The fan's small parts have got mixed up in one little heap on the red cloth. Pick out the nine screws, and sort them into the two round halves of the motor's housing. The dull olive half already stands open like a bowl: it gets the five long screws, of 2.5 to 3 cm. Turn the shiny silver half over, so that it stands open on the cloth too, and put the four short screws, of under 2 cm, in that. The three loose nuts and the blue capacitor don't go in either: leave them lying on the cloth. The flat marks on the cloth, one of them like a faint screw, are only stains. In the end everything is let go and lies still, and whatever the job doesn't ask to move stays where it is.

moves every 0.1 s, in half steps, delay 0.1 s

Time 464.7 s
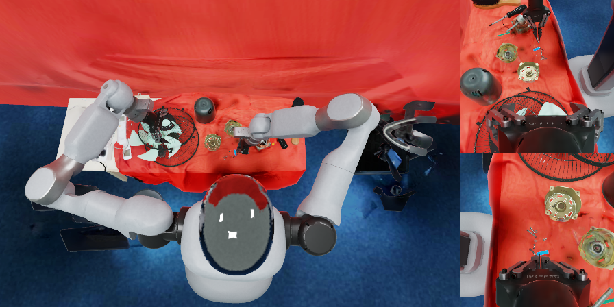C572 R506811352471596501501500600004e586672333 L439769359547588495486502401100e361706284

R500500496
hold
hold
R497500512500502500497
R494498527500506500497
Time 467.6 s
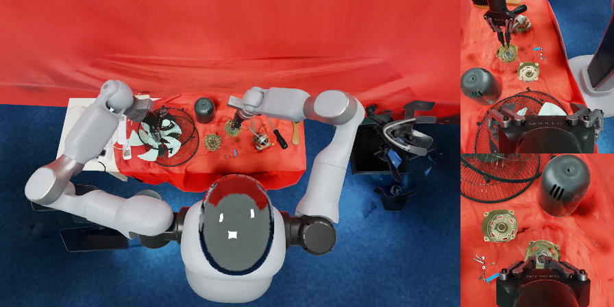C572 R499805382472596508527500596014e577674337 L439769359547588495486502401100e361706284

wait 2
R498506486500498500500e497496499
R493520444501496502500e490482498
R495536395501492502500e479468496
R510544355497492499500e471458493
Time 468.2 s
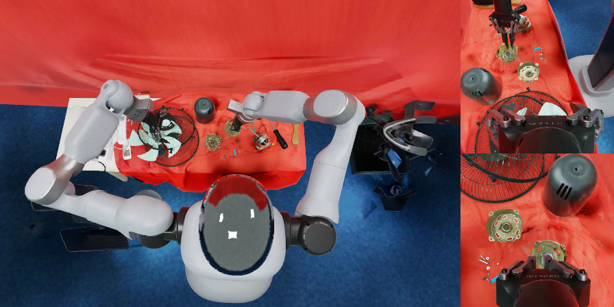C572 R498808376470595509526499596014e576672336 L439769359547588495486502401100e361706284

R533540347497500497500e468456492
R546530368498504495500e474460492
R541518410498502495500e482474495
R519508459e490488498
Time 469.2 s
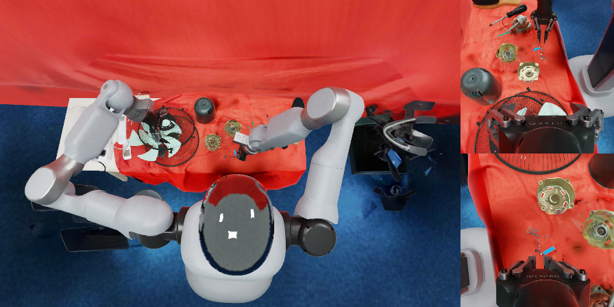C572 R504815347472596509528499596014e570664335 L439769359547588495486502401100e361706284

R466522508e517552514
R485520505e542556510
R496516502
R496512502
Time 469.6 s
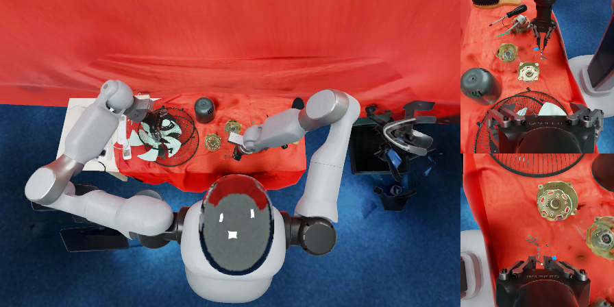C572 R500819348473596509528499596014e572672337 L439769359547588495486502401100e361706284

R499510503e535536500
R498508501e543540498
R497504499499504503486
R499504498498502501486
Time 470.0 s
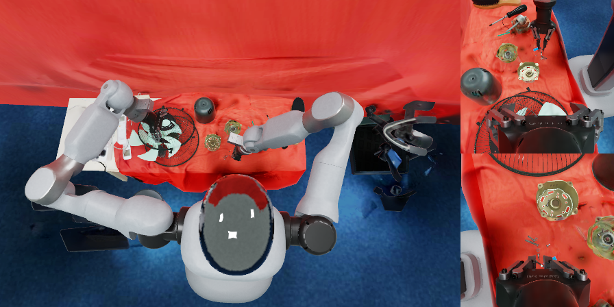C572 R500820349472596509528499596011e577677337 L439769359547588495486502401100e361706284

R502504499500500500493
Re511510500
R502490499e515504495
R502478499
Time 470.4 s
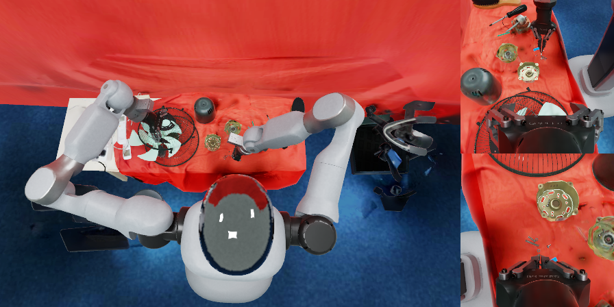C572 R500820349472596509528499596004e578678337 L439769359547588495486502401100e361706284

R482450513
R466428522
R471448519
R488482508
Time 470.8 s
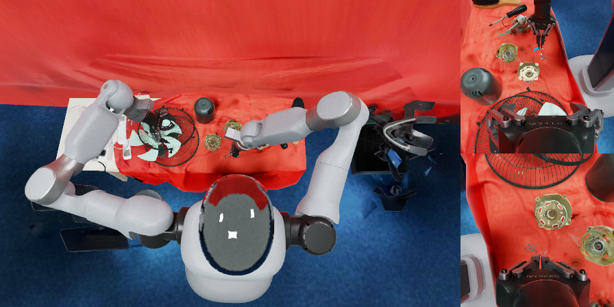C572 R496811351472596509529499596004e579673336 L439769359547588495486502401100e361706284

hold
hold
R495500502497494499497
R490500507497488499497
R478498521502478499497
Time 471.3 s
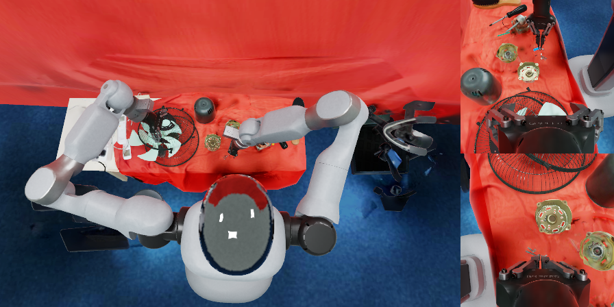C572 R495810351472596507525500597004e577672336 L439769359547588495486502401100e361706284

R470498526502470499497
R464496533503464501497
R464496538503462501497
R464496538502462499497
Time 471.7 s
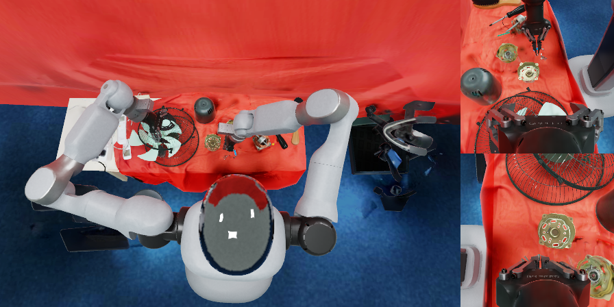C572 R489809354471596501505500600004e571671337 L439769359547588495486502401100e361706284

R462496537502462499497e470528511
R461496539502464499497e479538512
R456496535501464502497
R457500532501464502497
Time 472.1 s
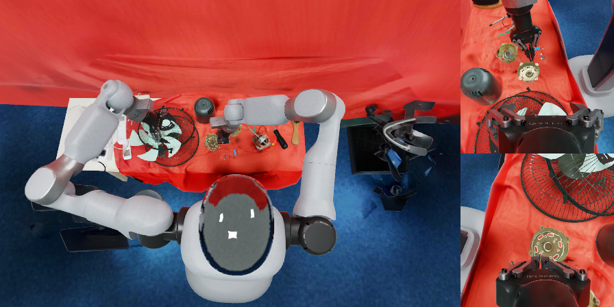C572 R481809361472596492473500596004e563676340 L439769359547588495486502401100e361706284

R464506532500466500497e489566514
R471524524501478502497e504584514
R474538516500490504497
R491540504
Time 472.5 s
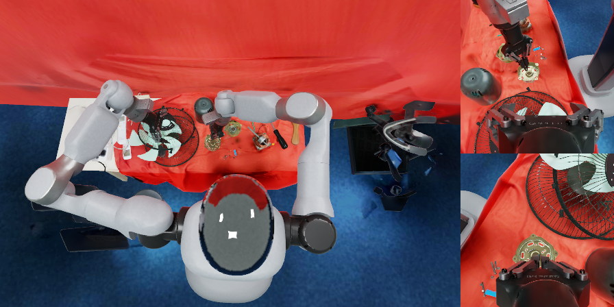C572 R475812366475596488453499589004e559686342 L439769359547588495486502401100e361706284

R495534502e505546502
R496518500500500500514e511536500
R500506500498500501511
R502498504500500500508
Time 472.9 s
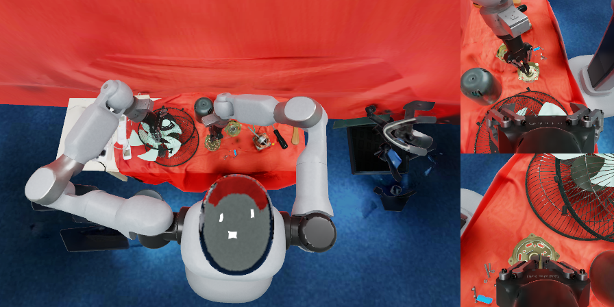C572 R474817366475596487452500588009e559694342 L439769359547588495486502401100e361706284

R502500504
R501474502
R501446502
R518436492e546470495
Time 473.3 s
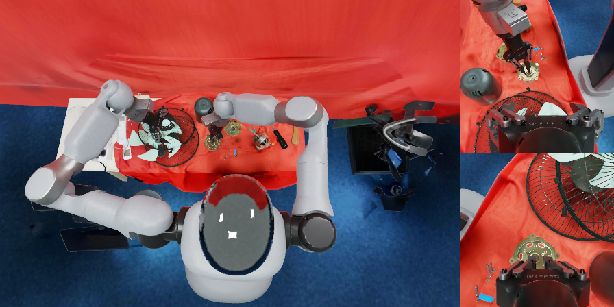C572 R474814366475596486452500588014e561693342 L439769359547588495486502401100e361706284

R536444477e566474490
R526470480
R508488492
hold
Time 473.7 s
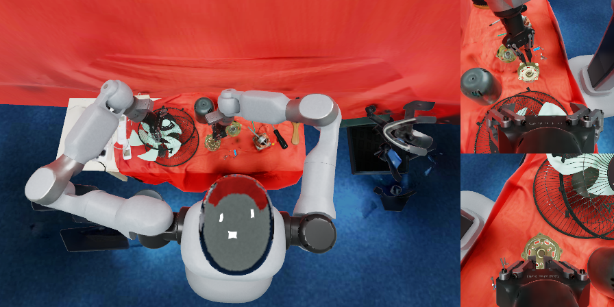C572 R478806363475596487452500588014e569688341 L439769359547588495486502401100e361706284

hold
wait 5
R538514492500494500500e526500495
R618544461502478499500e580494482
R675562420499468498500e619490467
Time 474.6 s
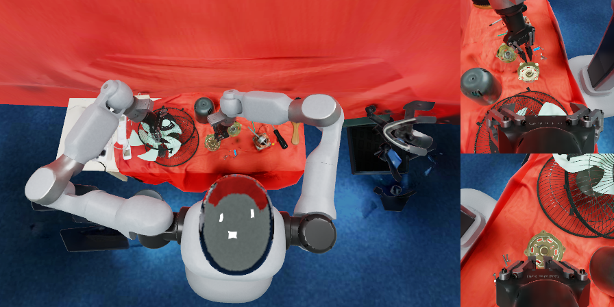C572 R484807362475596487448498585014e572688340 L439769359547588495486502401100e361706284

R645550407496474500500e601492466
R563520444496488502500e546496481
R512502482
hold
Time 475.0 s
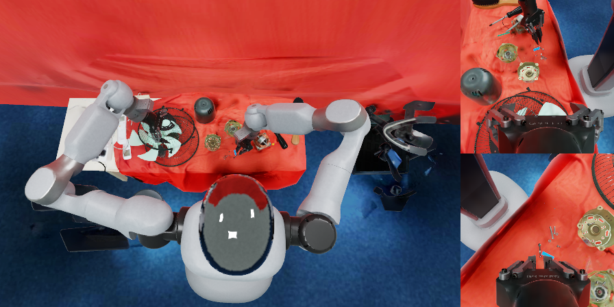C572 R506815349478596482437500577014e588687335 L439769359547588495486502401100e361706284

hold
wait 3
R487504490500494500500
R476506480500488500500
R481514482498492501500
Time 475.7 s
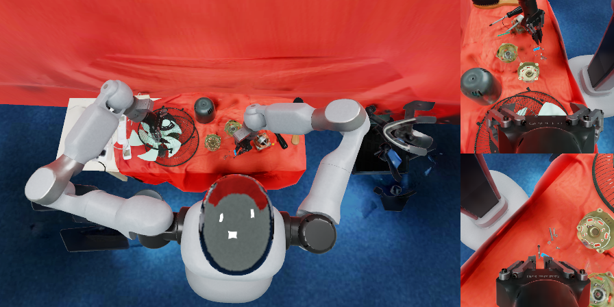C572 R505815349478596482434499575014e587687336 L439769359547588495486502401100e361706284

R491520491
R499522498
R499520498
R499516498
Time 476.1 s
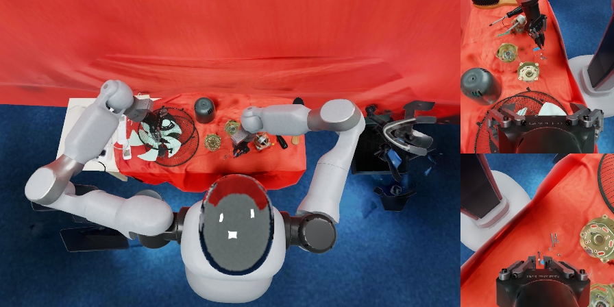C572 R503818347478596481433499574014e585689337 L439769359547588495486502401100e361706284

R501514497
R501510497
R501508497
R500506500499500498486
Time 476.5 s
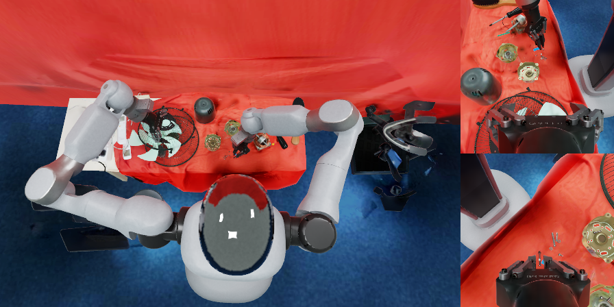C572 R503820347478596481433499574014e585690337 L439769359547588495486502401100e361706284

R499504498499500498486
R501504497500500500493
R501502497
R501490497
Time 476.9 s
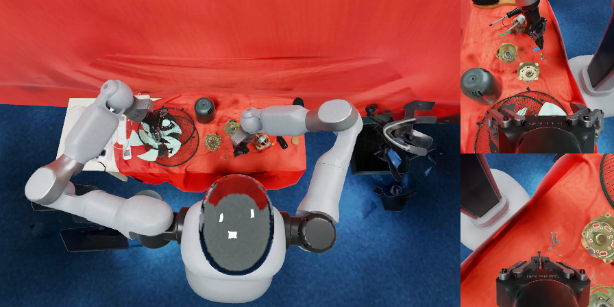C572 R503821347478596481433499574004e584691337 L439769359547588495486502401100e361706284

R503478497
R511450526
R518428555
R511450550
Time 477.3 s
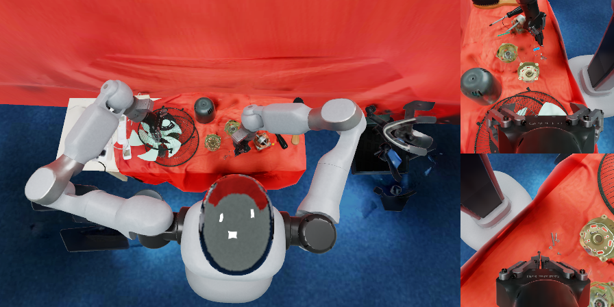C572 R504814349478596480432500573004e585687336 L439769359547588495486502401100e361706284

R503482523
R502500495
R500500496
R501502497
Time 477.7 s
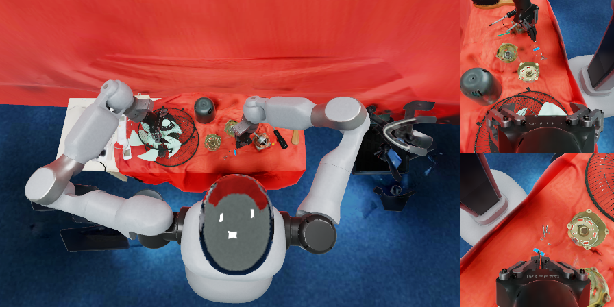C572 R505809354478596482433499574004e587684335 L439769359547588495486502401100e361706284

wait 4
R500516485509500505497
R498528477517500510497
R504524470511498506497
R497516473511498506497
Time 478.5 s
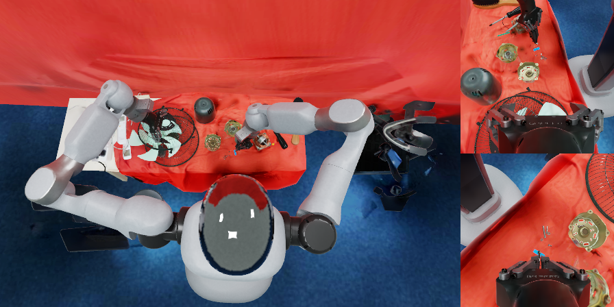C572 R505813352474596489433491573004e590685334 L439769359547588495486502401100e361706284

R490512483515500509497
R495514474513500510497
R495512478511500506497
R497506484505500502497
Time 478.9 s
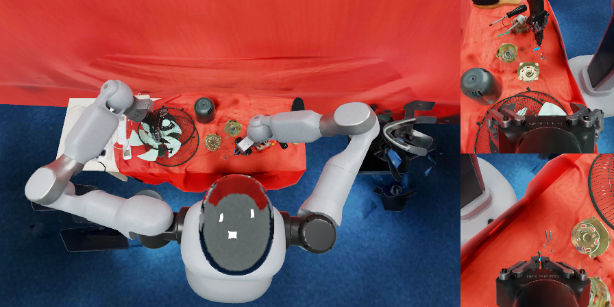C572 R503815349469595498434479572004e594686332 L439769359547588495486502401100e361706284

R496504491512500508497
R499506498521500513497
R502510484518500512497
R501508487524500514497
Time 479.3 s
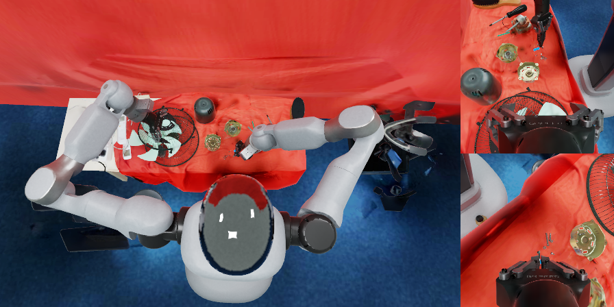C572 R502816348463592509435467569004e599688330 L439769359547588495486502401100e361706284

R500506491529500516497
R502506486528500518497e526516484
R501504488528500518497e518518487
R507506490529500516497
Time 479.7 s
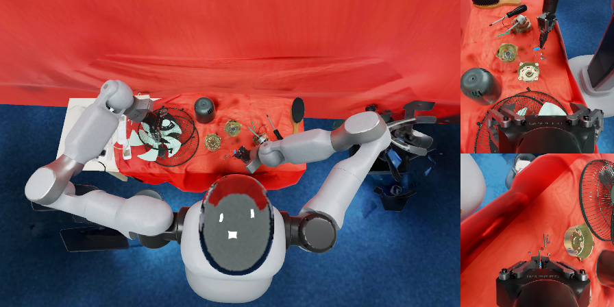C572 R501816349451583528441445559004e605693327 L439769359547588495486502401100e361706284

R504506489530500517497
R504506489530500517497
R504506489529502516497e503542497
R505506491530502517497e494544501
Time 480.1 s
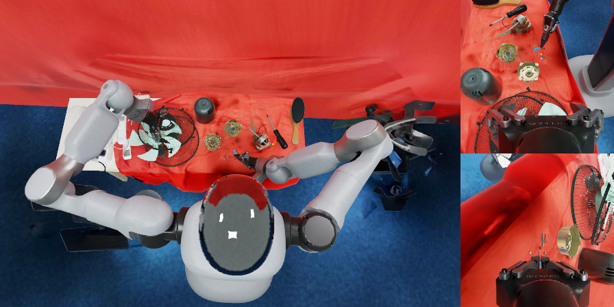C572 R502816349442567546449426544004e609701323 L439769359547588495486502401100e361706284

R502506490530498517497
R506510493517500508497
R507510497
R500498504
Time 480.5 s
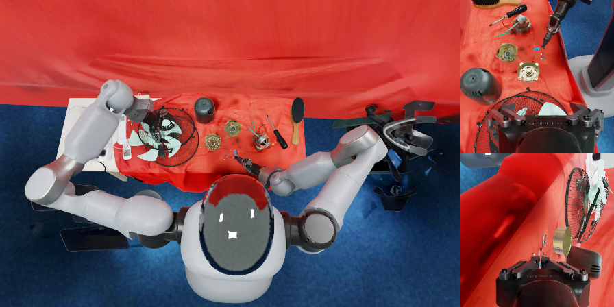C572 R502817347436553555457416531004e608709323 L439769359547588495486502401100e361706284

R500496504
R500496504
R499496503
R499496503
R500498504
R499498503
R499496503
R499496503
R499496503
R499496503
R499496503
R499496503
R499496503
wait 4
R500494504495500498497
R500488509489500494497
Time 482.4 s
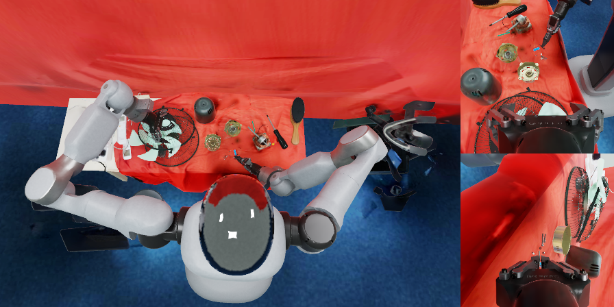C572 R502817348437554556456416532004e608707323 L439769359547588495486502401100e361706284

R497472523480500489497e478420525
R494460531474498485497e470394526
R491456539473496484497
R493466543470498483497
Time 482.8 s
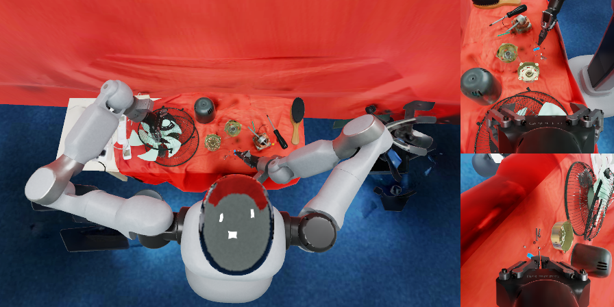C572 R503812352442568545449427545004e605693326 L439769359547588495486502401100e361706284

R492476552470498483497
R493484558472498482497
R496490559471500480497
R496492559470500481497
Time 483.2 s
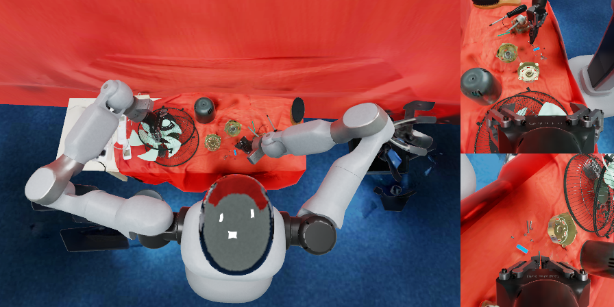C572 R502809359452584526440447561004e598679329 L439769359547588495486502401100e361706284

R495492562470500483497
R495492563470500483497
R495494563470500481497
R495494563470500481497
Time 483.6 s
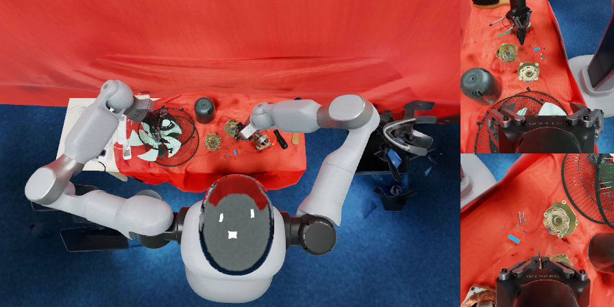C572 R502809368465593504434472570004e586676334 L439769359547588495486502401099e361706284

R493502558473500484497e437550530
R495506557476502485497e440568527
R493528538480502489497
R491542530489502494497
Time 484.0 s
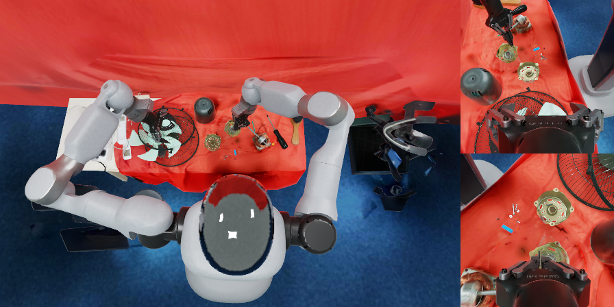C572 R502809377476596485432494573004e574683339 L439769359547588495486502401099e361706284

R498544510495500498497
R501536502e499542503
R500520500499500498514e509532500
R497508497498502501508
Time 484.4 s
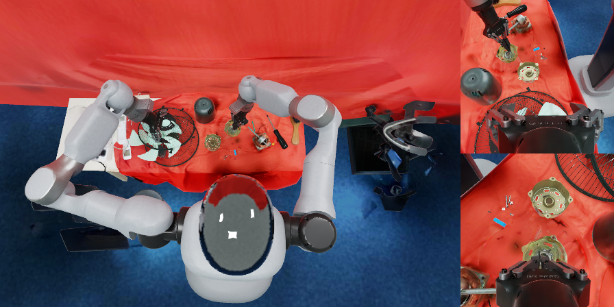C572 R502816381479596482432499573004e569692341 L439769359547588495486502401099e361706284

R497500499498500501505
hold
R498476496
R496448495
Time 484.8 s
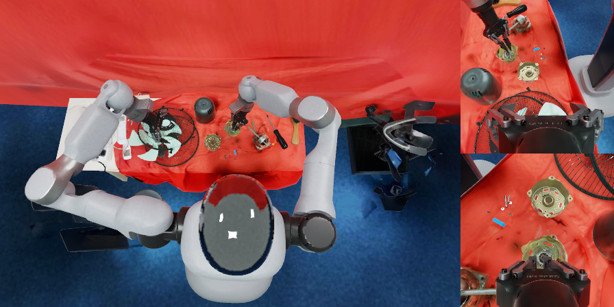C572 R501816380479596481433500574012e570694341 L439769359547588495486502401099e361706284

R489438481
R484446459e535466491
R488472464e527486492
R495490483
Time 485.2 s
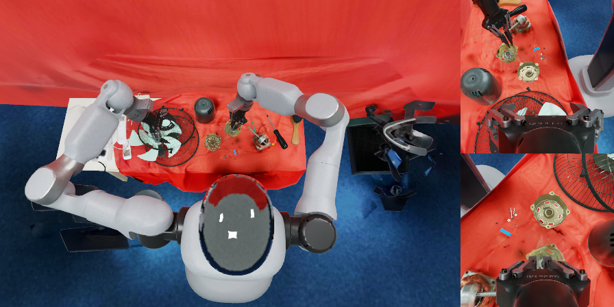C572 R499806376479596481433500574012e573688340 L439769359547588495486502401099e361706284

R501500497
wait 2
R490514467500496500500e502502499
R469544400500486500500e498506501
R455562340497478499500e495510502
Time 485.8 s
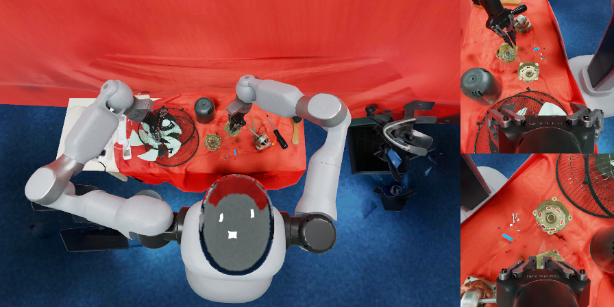C572 R498806374478596481432499573012e574687340 L439769359547588495486502401099e361706284

R466552349496480500500e493512503
R483522418498488501500e496506502
R498506477
hold
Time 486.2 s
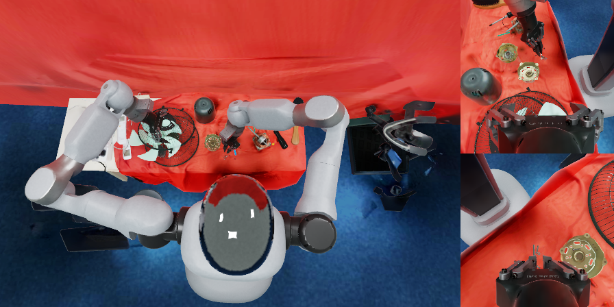C572 R492815350481596479424499565012e574689340 L439769359547588495486502401099e361706284

hold
hold
R481510482500506500500
R462518464500512500500
R468520462496506500500
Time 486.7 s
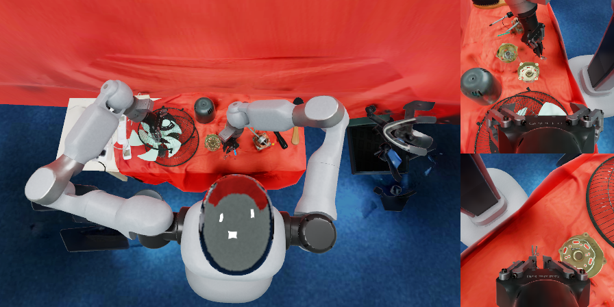C572 R490816349480596481427499568012e573690340 L439769359547588495486502401099e361706284

R484518479
R497514497e504524500
R498512496e508524499
R498508496
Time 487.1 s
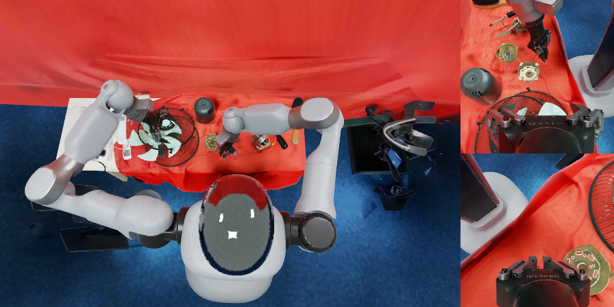C572 R487819346480596479427500569012e572694341 L439769359547588495486502401099e361706284

R499508498
R505504502
R508502503
R510500507
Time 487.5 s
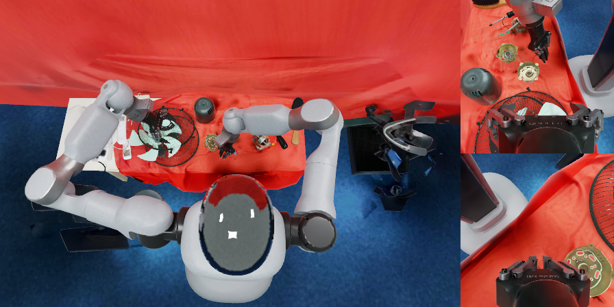C572 R487820346480596479428500569012e572696341 L439769359547588495486502401099e361706284

R512500508
R509502505
R505506502
R502504499500500500488
